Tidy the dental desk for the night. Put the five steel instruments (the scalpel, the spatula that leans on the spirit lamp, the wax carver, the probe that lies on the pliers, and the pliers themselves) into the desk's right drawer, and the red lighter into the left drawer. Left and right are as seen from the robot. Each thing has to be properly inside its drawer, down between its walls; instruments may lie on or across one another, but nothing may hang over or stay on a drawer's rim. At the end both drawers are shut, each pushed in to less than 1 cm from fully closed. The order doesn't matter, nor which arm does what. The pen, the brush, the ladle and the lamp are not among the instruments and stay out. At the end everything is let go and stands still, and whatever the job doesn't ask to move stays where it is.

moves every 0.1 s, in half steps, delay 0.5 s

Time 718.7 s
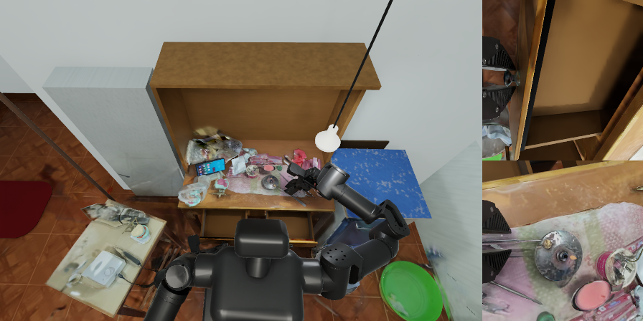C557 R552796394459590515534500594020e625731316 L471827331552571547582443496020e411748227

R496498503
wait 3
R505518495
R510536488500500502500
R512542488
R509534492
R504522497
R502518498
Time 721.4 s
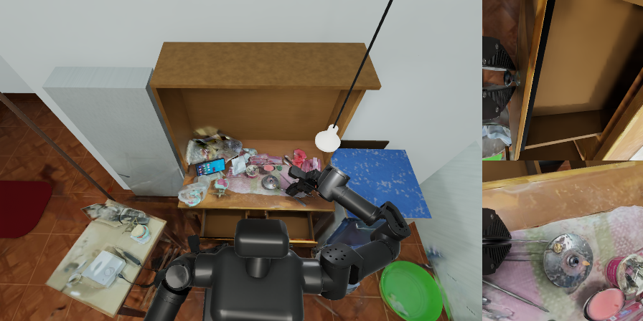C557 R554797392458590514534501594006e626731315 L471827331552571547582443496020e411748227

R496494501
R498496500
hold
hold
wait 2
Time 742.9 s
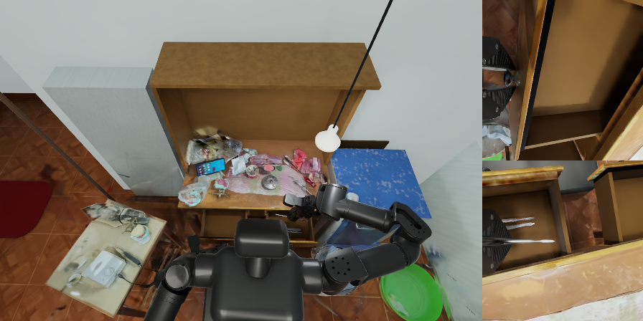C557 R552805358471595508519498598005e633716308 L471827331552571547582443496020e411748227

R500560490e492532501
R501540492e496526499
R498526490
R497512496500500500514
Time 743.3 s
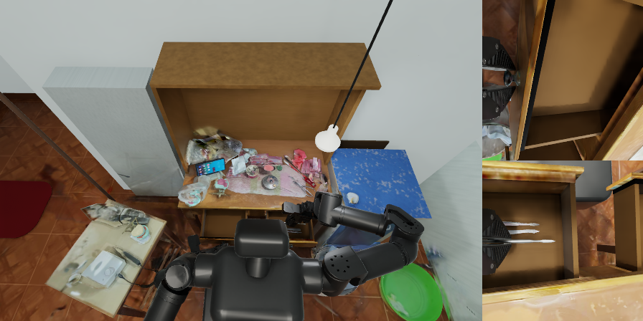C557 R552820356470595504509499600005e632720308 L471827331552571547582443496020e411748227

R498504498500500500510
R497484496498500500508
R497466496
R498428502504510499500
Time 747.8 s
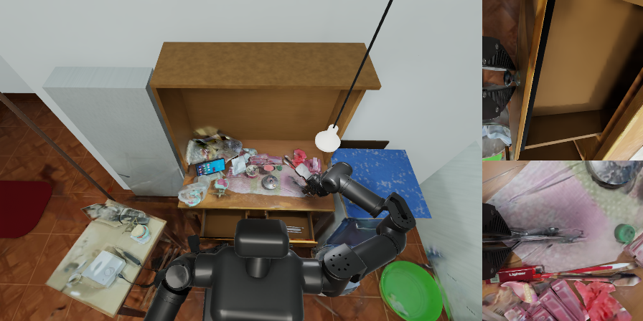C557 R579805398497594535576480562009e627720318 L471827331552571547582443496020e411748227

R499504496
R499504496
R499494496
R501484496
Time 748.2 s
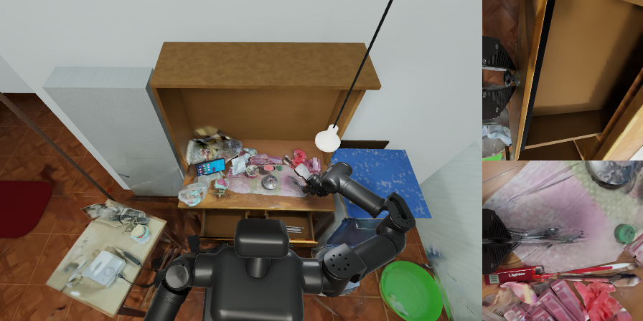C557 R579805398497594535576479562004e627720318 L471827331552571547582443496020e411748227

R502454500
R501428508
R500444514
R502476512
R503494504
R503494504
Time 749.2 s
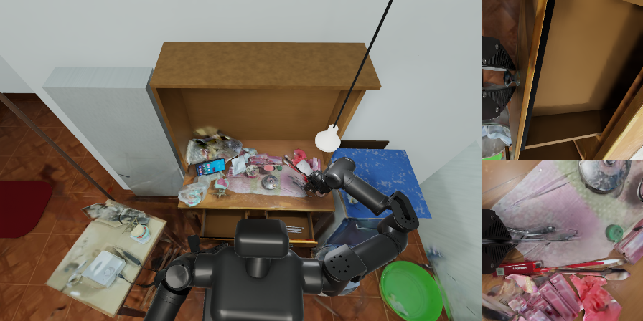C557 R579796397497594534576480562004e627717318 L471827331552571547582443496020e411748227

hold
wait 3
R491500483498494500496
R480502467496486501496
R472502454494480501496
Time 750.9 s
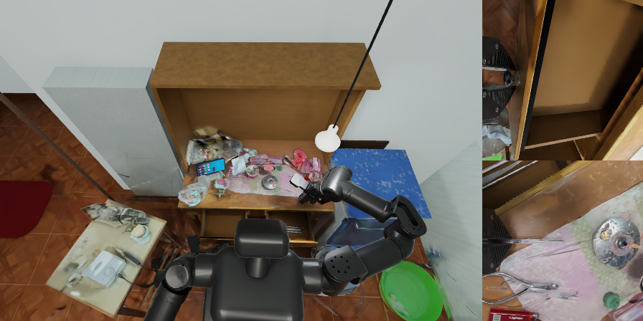C557 R567796377486596525555486583004e631715313 L471827331552571547582443496020e411748227

R476542454490468502496
R483558460490470502496
R488566470490472502496
R498572476490478502496
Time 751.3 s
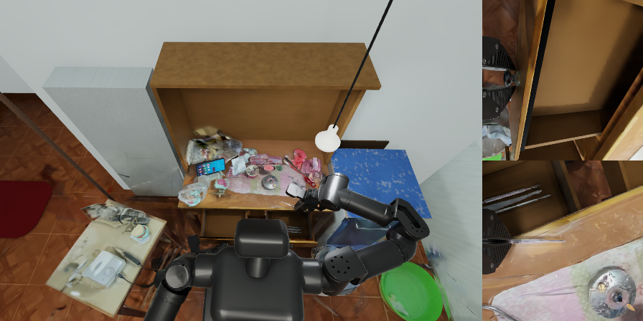C557 R560798366481597517539491592004e632715311 L471827331552571547582443496020e411748227

R502574487492482501496
R502574489494490499496
R502574489
R500564490
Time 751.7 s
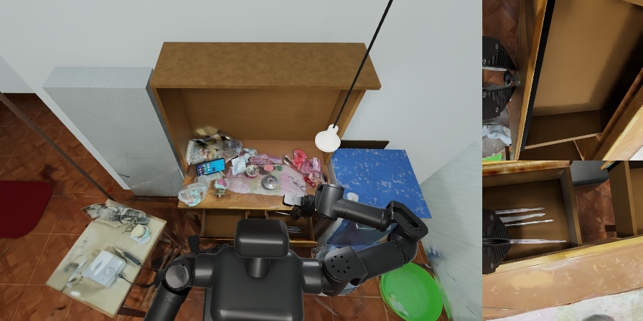C557 R556807360477597508517496598004e632717310 L471827331552571547582443496020e411748227

R501556492
R499538494
R501526494
R499514496498500500514
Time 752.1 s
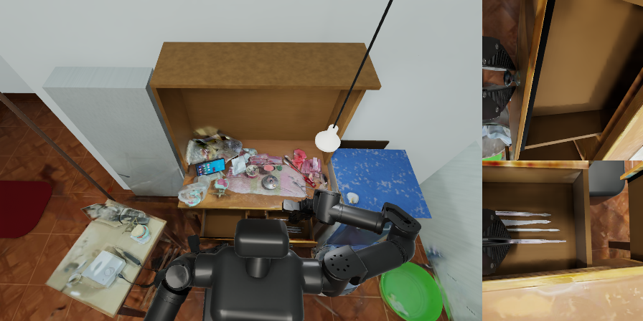C557 R556821360476597504509498600004e631721310 L471827331552571547582443496020e411748227

R499506496498500500512
R497486496498500500510
R497468496
R498428502502508502500
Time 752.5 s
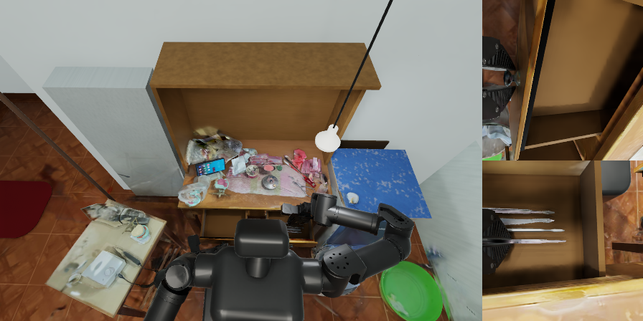C557 R557828359476597504510499600004e630724311 L471827331552571547582443496020e411748227

R498400502502516502500
R499390518505522503500
R503390530505526503500
R510420545505524503510
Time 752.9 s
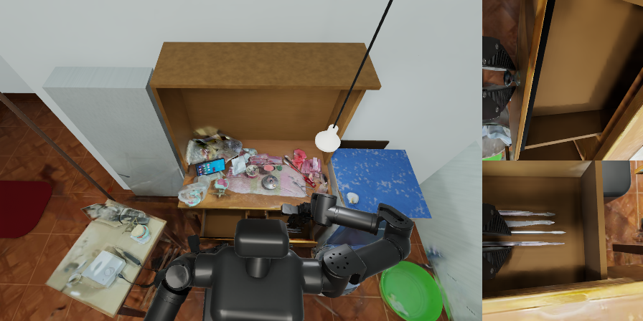C557 R556826358476597502510500600015e630723311 L471827331552571547582443496020e411748227

R512446559507520503510e497498509
R519474562502518502508e492508514
R513488563501516504500
R517500562500516502500
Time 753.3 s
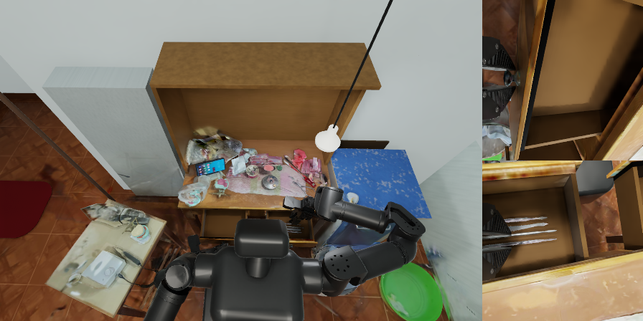C557 R557806359476597506526501597016e632718309 L471827331552571547582443496020e411748227

R517502564500516502500
R517502564500516502500
R517502564500516502500
R515500564500514502500
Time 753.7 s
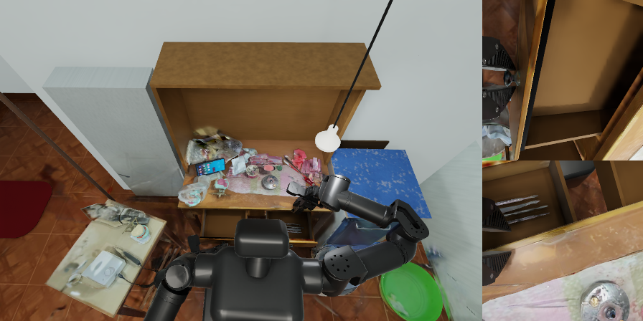C557 R560798372475596512538498592025e631717311 L471827331552571547582443496020e411748227

R516500566500514502500
R513500561500514502500
R511500551500512502500
R509500541500508502500
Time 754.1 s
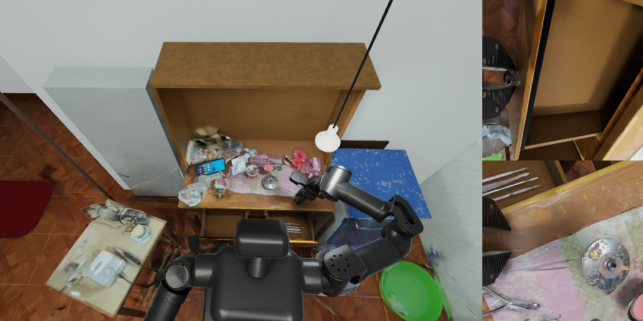C557 R564798384475596515549499587026e629718316 L471827331552571547582443496020e411748227

R504500524
R503502518500504500500
R503504520500506500500
R503502520
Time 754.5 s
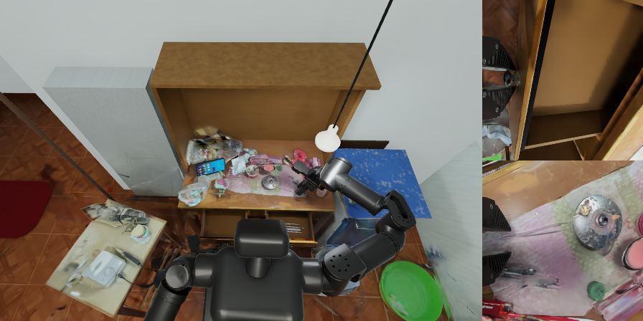C557 R568798396476595518557499582026e626719320 L471827331552571547582443496020e411748227

R503502516500504502500
R502502514
R502502514500504500500
R500502514
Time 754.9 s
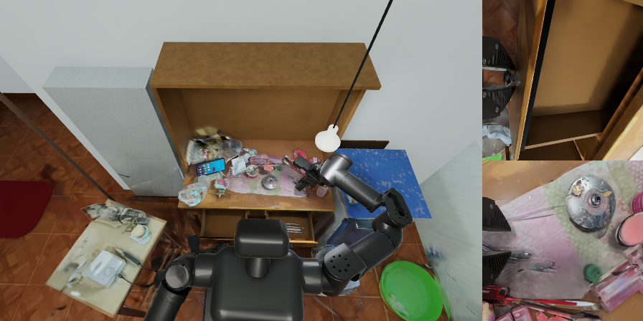C557 R569798401476595519560499580026e624719323 L471827331552571547582443496020e411748227

R500502512
R501502508
hold
hold
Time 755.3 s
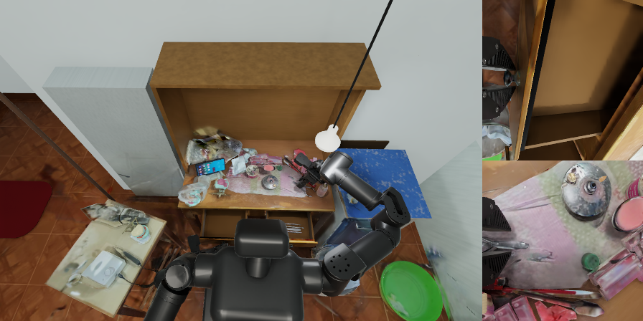C557 R570798404477595520562499578026e623719324 L471827331552571547582443496020e411748227

hold
hold
hold
hold
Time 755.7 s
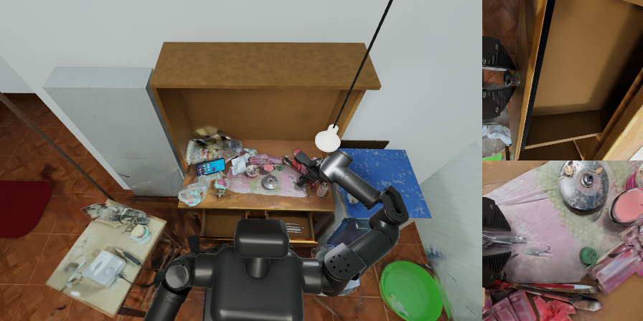C557 R571798406477595520563499578026e622720325 L471827331552571547582443496020e411748227

hold
R497516496498506502500
R495530493498510502500
R497534492498506502500
R497528496
R502520498
R501518496
R502510498498500498474
R502506498498500498474
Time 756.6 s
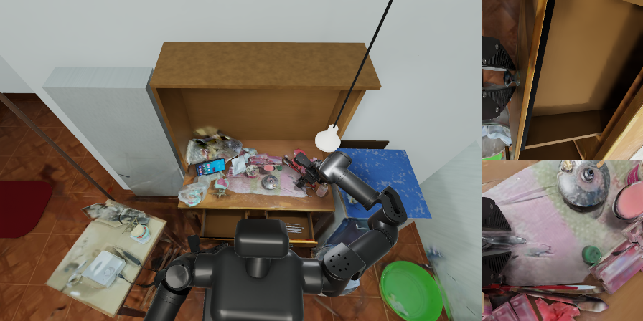C557 R570803405476595521566500575026e622721325 L471827331552571547582443496020e411748227

R500502500500500500483
R500500498500500500489
R500502498500500500489
R502502498500500500489
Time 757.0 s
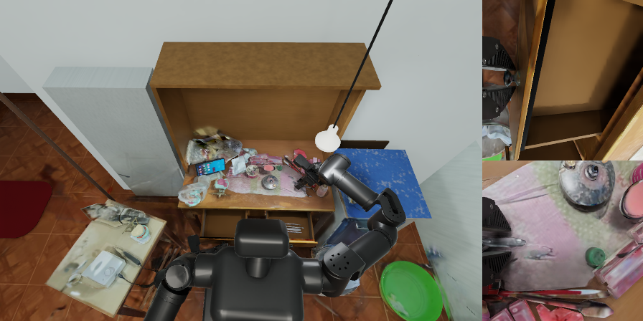C557 R570806405476595520566500575018e622723325 L471827331552571547582443496020e411748227

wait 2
R500490498
R500480500
R501452504
R499428506
R499446508
R499476508
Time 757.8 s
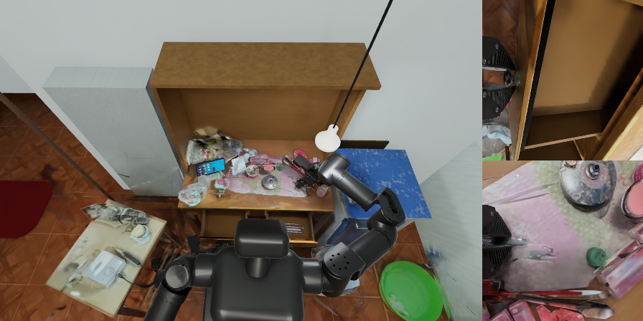C557 R570806404476595520566501575012e622722325 L471827331552571547582443496020e411748227

R500496502
R498496502
R500496502
R500496502
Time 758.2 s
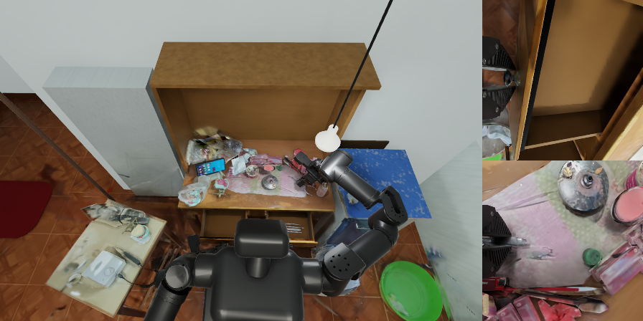C557 R570796405476595520566500575012e622720325 L471827331552571547582443496020e411748227

hold
hold
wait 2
R484500489
R467500475500496500490
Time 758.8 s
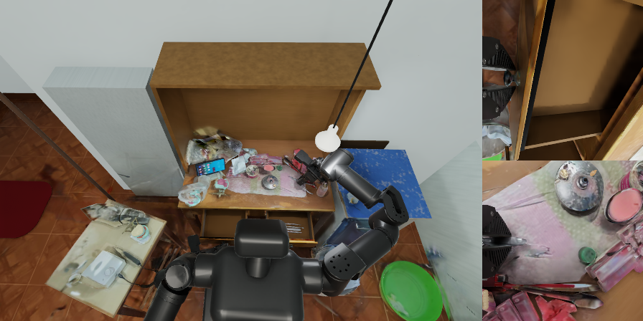C557 R570796405476595520566500575012e622719325 L471827331552571547582443496020e411748227

R453500462500494500490
R449500452500494500490
R451500444498488502490
R459502440500484500490
R471504438500482500490e517486481
R476504433500480500490e520482476
R484502434500482498490
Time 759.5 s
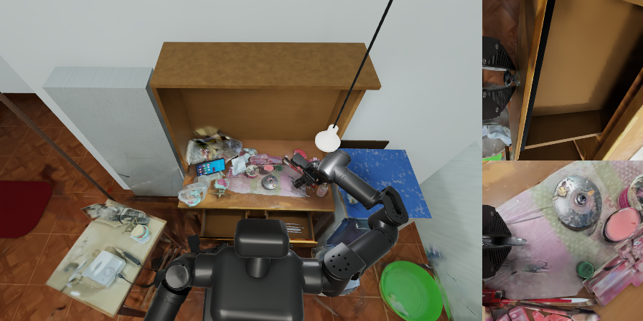C557 R562795398476595520564500577012e622720324 L471827331552571547582443496020e411748227

R480502432500482500490
R480504432500482500490
R481506428500482500490
R479506429498480500490
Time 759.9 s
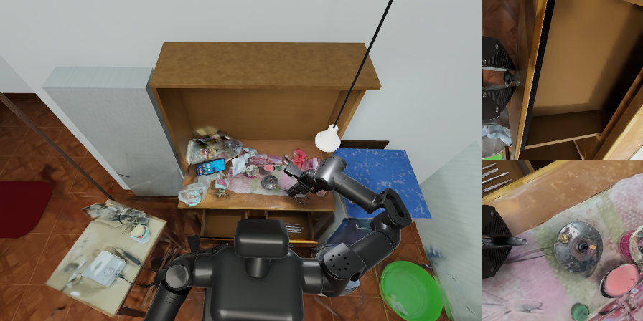C557 R555796385473595517554500584012e625720321 L471827331552571547582443496020e411748227

R480508431498480500490
R480520434500478500490
R483532436500476500490
R486550446498476500490
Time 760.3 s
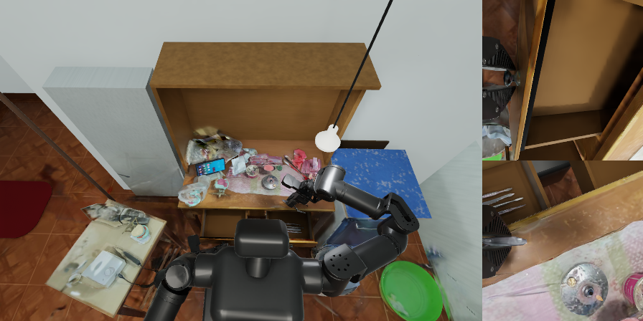C557 R551796372471595514543500591012e628718317 L471827331552571547582443496020e411748227

R491562459498476498490
R497572470496478499490
R496574478496480501490
R500576486498490500490
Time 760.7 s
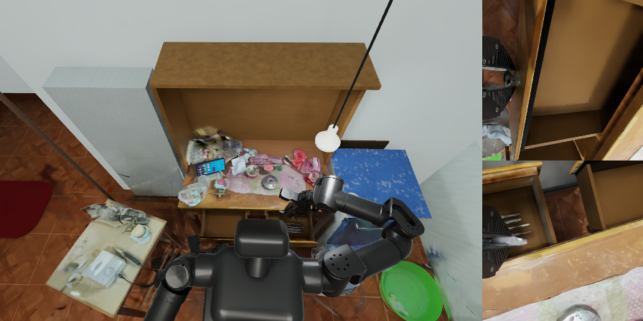C557 R547799360470595509528499596012e630719313 L471827331552571547582443496020e411748227

R500576488
R500568490
R501560492
R499540494
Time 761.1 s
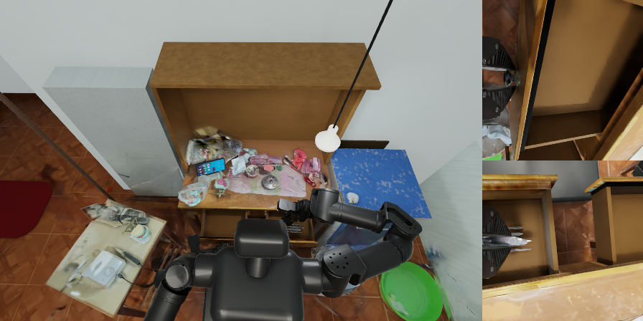C557 R546811355469595505511499599012e631722311 L471827331552571547582443496020e411748227

R499524494
R498510498498500500514
R498506498498500498514
R498484498500500500512
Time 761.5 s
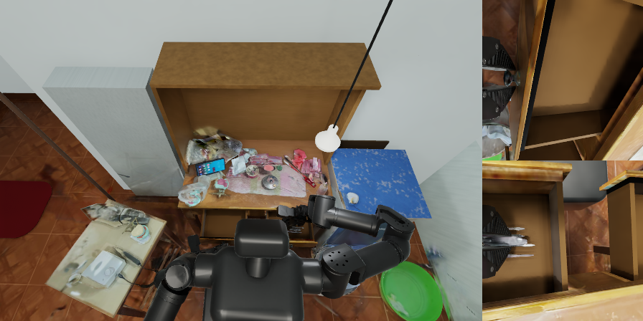C557 R546824355468595504510499599012e630726311 L471827331552571547582443496020e411748227

R498462500500500500505
R501422504504510497500
R499394506505520495500e504484501
R502384524507524495500e496488513
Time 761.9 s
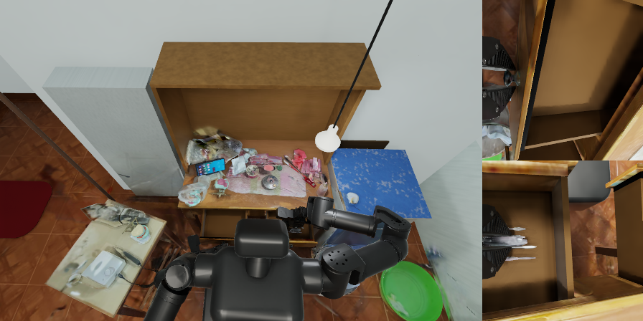C557 R546827354469595503510501599020e629727311 L471827331552571547582443496020e411748227

R506390533509526494500
R513422551509524494500
R520448566507522495500
R528476566503520495500
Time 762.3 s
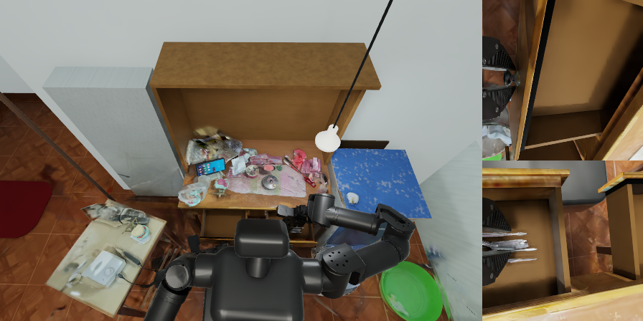C557 R547814353472596505519500598024e629725312 L471827331552571547582443496020e411748227

R528488568504518497500e493480518
R532496563503516495500e495478515
R534498565503516495500
R532498565503516495500
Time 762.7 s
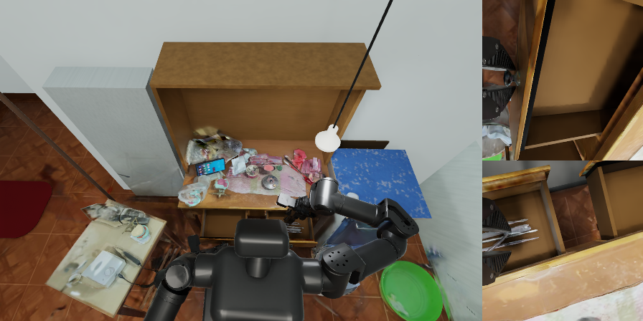C557 R550798361478597513536495593024e628722316 L471827331552571547582443496020e411748227

R531500561501516496500
R532500563503516495500
R532502563501516496500e486482523
R532502563501516496500e484478525
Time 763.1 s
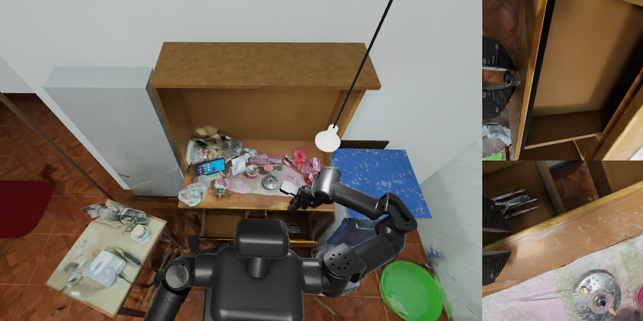C557 R557796374483597518547492588024e626720319 L471827331552571547582443496020e411748227

R534498565503516493500
R532498563503516495500
R532500563503516495500
R529502558501516496500
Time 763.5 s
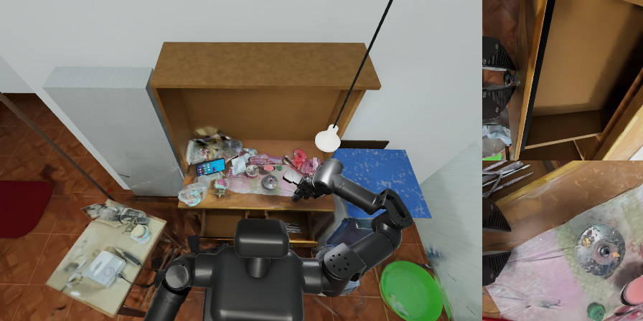C557 R563796387488597521556489582024e623719323 L471827331552571547582443496020e411748227

R523502547501512496500e482480524
R519502537502510498500e485476519
R514498522502506498500
R509500519500504498500
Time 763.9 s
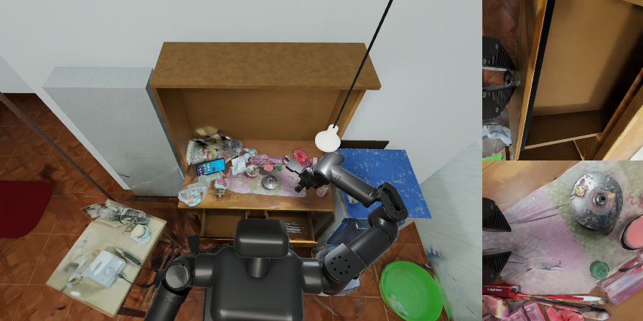C557 R570796400494597525565485574024e620716328 L471827331552571547582443496020e411748227

R507502519500504498500
R509502519500506498500
R509502517e492480510
R507500515502504498500e493478507
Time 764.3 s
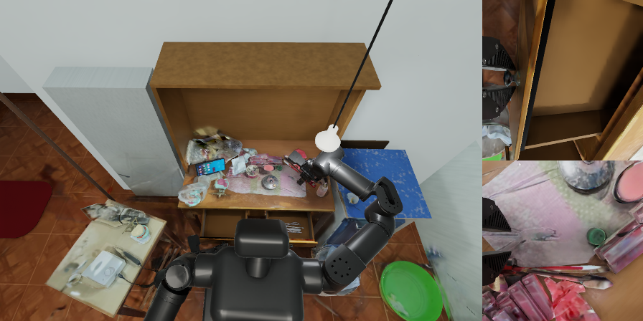C557 R574796408497596526570483569024e617714332 L471827331552571547582443496020e411748227

R511498514
R506500513500502498500
R506502513500504500500
R503502508
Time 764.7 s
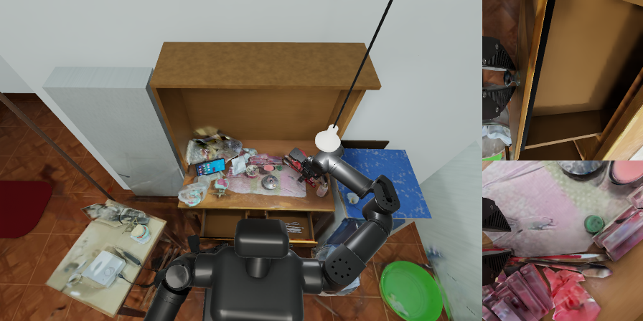C557 R575796411498597526572483567024e615713333 L471827331552571547582443496020e411748227

hold
Re496492503
Re496492503
hold
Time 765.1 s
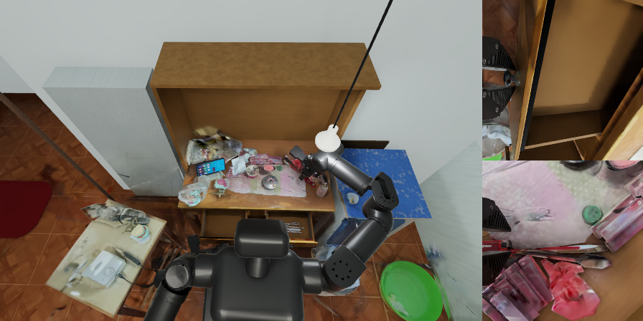C557 R577796414500596527573482565024e614710334 L471827331552571547582443496020e411748227

hold
hold
hold
R505524505500498498500
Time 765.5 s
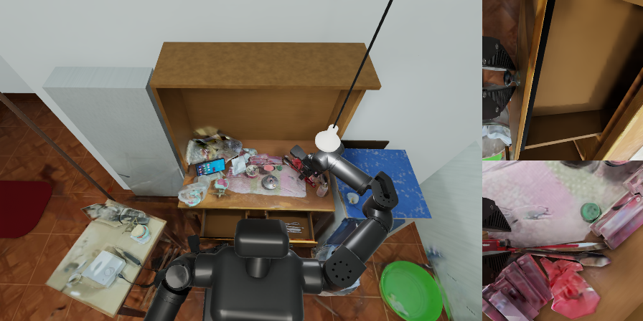C557 R578796414500596526574482565024e614710335 L471827331552571547582443496020e411748227

R510544512
R510546500
R508536490
R506522491
R510516488
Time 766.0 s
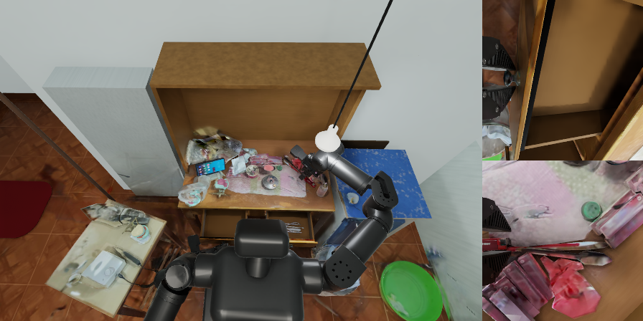C557 R578797416500596527573481565024e614710335 L471827331552571547582443496020e411748227

R506508491
R505506493
R504504497500500500475
R502504498500500498475
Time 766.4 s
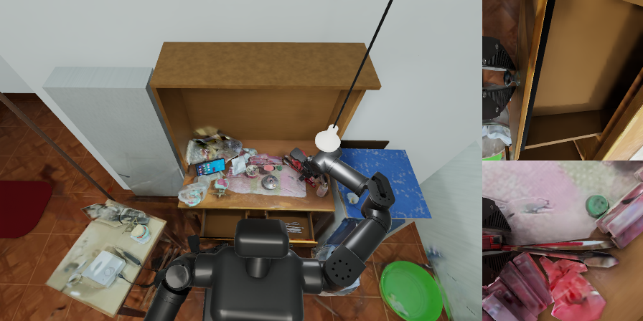C557 R579804416501596527573481566024e614712335 L471827331552571547582443496020e411748227

R501502496500500498484
R499502496498500500484
R499502496498500500484
R500500498
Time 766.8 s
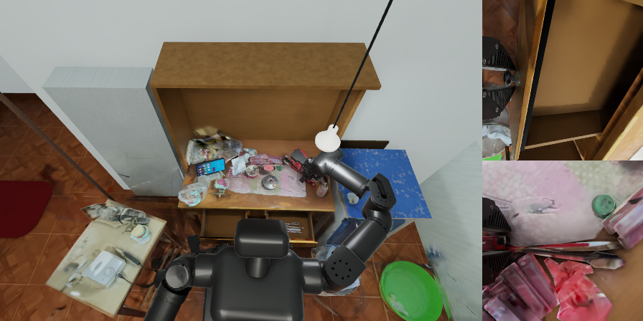C557 R580805415501596527573481566017e614713334 L471827331552571547582443496020e411748227

R502496498
R497492494
R493488493
R491480497
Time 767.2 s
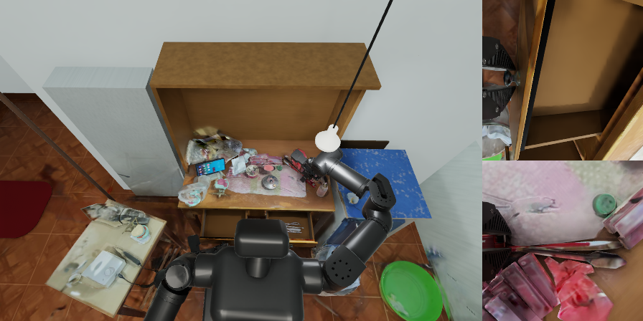C557 R580805415501596527573481566017e614713334 L471827331552571547582443496020e411748227

R494472501
R499454506e504470497
R499440506e504464497
R504456509
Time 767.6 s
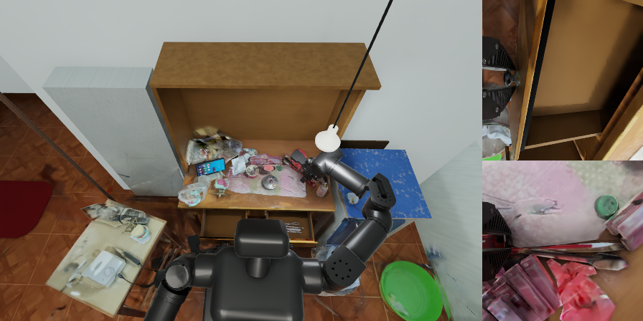C557 R580804413502597526573481566017e614712334 L471827331552571547582443496020e411748227

R501482508
R501496504
R500496502
R500496502
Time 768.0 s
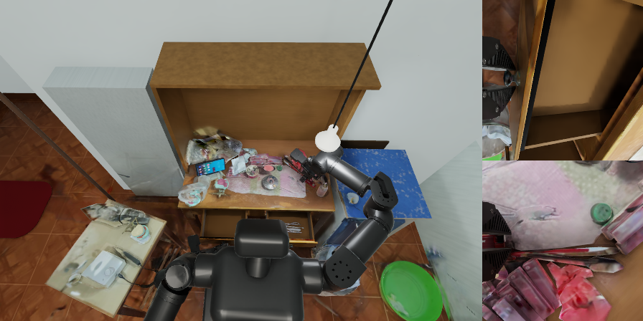C557 R579797412501597525573482566017e615710334 L471827331552571547582443496020e411748227

R500496502
R501496504
R500496502
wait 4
R486500488
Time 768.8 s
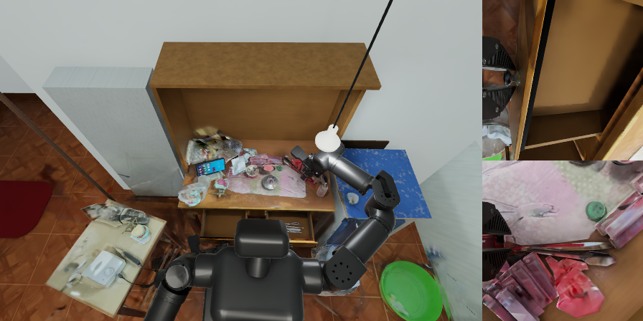C557 R579795413501597526573481566017e615708334 L471827331552571547582443496020e411748227

R469500475500500502490
R455502463497498505490
R450502456
R448500456496498503490
R443502455496496503490
R444502457498496502490
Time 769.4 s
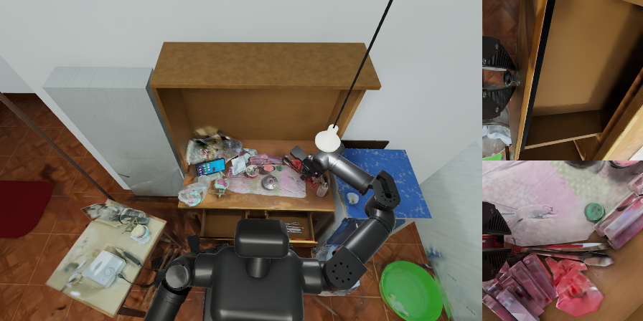C557 R576795411501596527573481565017e615708334 L471827331552571547582443496020e411748227

R441504456497498505490e495490505
R444504457e491488508
R446500461498496500490
R443502463496496503490
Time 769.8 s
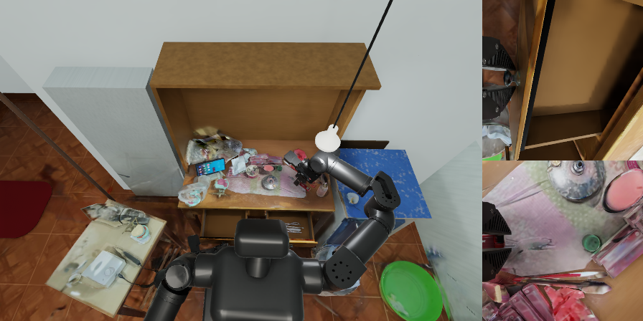C557 R566794402499597525573484566017e615708334 L471827331552571547582443496020e411748227

R441502464
R439502466496498503490
R435504467496496503490
R436504473498496502490
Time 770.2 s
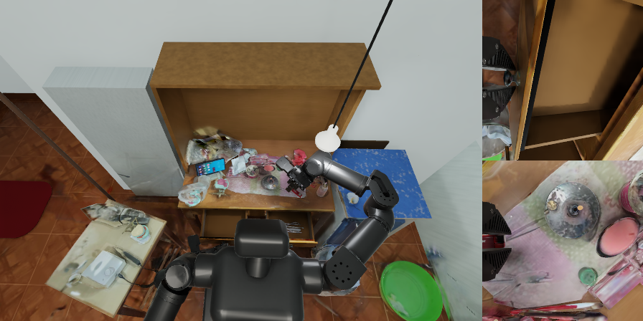C557 R554794394497597523573487567017e613708336 L471827331552571547582443496020e411748227

R434504473496496503490
R433506477
R433506479496498503490
R434508483e459518523
